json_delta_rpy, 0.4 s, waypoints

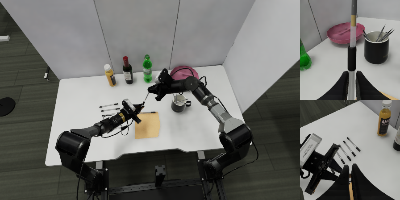R 339 -12 323, 28 80 -52, 88 -43 -18, 2. L 329 44 174, 58 -75 -32, -81 -57 -13, 8. Camera -133 16 1063, 49 -2 -87, -8 -100 -2

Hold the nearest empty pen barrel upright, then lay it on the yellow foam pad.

{"right": {"position": {"x": -4.4, "y": 17.5, "z": -66.1}, "rotation": {"roll": -0.3, "pitch": 0.5, "yaw": 0.4}, "grip": 0.00}, "left": {"position": {"x": -0.7, "y": 1.2, "z": -2.2}, "rotation": {"roll": 0.7, "pitch": 0.1, "yaw": 0.2}, "grip": 0.00}}
